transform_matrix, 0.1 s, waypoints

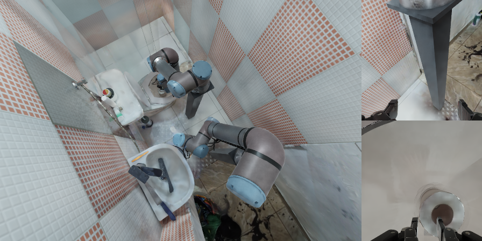R 151 -649 387, 0 0 -100, 87 -50 0, 30. L 161 92 1074, -50 36 -79, 73 66 -16, 88. Camera 332 32 2267, -8 -14 -99, -86 51 0
right matrix: 0.501 0.866 0.000 0.151 0.866 -0.501 0.000 -0.649 0.000 0.000 -1.000 0.387; gripper: 0.030
left matrix: -0.464 0.732 -0.498 0.161 0.659 0.661 0.359 0.092 0.592 -0.161 -0.790 1.074; gripper: 0.088

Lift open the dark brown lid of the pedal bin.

right matrix: 0.500 0.866 0.001 0.150 0.866 -0.500 -0.001 -0.649 -0.001 0.001 -1.000 0.386
left matrix: -0.465 0.735 -0.494 0.176 0.660 0.660 0.360 0.065 0.590 -0.158 -0.792 1.046
